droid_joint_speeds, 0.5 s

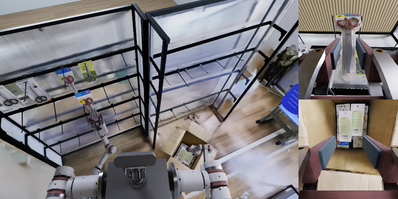R joints 87 -75 -78 -98 16 88 29, 322 -449 461, 18 -1 -98, -59 -80 -10, 47. L joints -78 -91 126 -113 -14 -63 61, 440 296 1059, 40 16 90, 34 -94 1, 26. Camera -124 -36 1995, 57 -4 -82, -5 -100 1

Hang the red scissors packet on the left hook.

[0.00, 0.00, 0.00, 0.00, 0.00, 0.00, 0.00, 0.39, 0.13, 0.13, -0.27, -0.23, -0.10, 0.15, -0.16, 1.00]
